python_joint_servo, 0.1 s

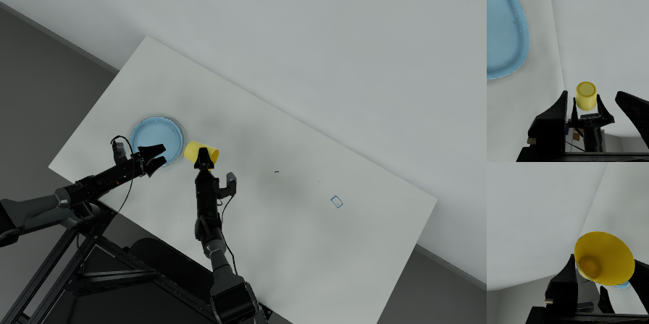R joints 55 101 -49 34 -32 68, 328 49 194, 76 58 -30, -27 -13 -95, 71. L joints -21 63 -9 9 -39 -100, 272 169 190, 87 -46 -20, 20 -6 98, 85. Camera 129 -204 1347, 21 13 -97, 52 -86 0
right.servo_j([0.966, 1.756, -0.852, 0.587, -0.566, 1.191])
right.gripper.move(0.071)
left.servo_j([-0.375, 1.100, -0.150, 0.151, -0.676, -1.738])
left.gripper.move(0.085)

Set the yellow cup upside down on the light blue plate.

right.servo_j([0.978, 1.785, -0.887, 0.628, -0.577, 1.216])
right.gripper.move(0.060)
left.servo_j([-0.339, 1.167, -0.149, 0.264, -0.793, -1.822])
left.gripper.move(0.086)
